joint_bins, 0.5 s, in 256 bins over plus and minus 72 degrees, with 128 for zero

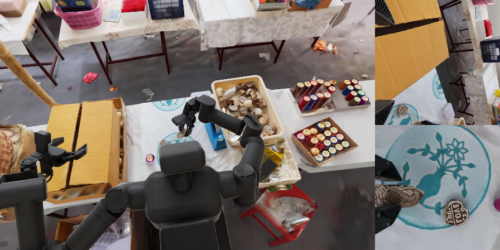R joints 118 -150 -108 -87 8 14 84, 446 -25 70, -19 25 -95, 79 62 0, 40. L joints 63 49 118 -137 82 75 -41, 270 439 424, 75 -29 -59, -38 -93 -2, 108. Camera -193 -15 1288, 49 -3 -87, -10 -99 -2

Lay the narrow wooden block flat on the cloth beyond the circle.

130 122 125 126 128 168 118 0 128 128 128 128 128 128 128 255
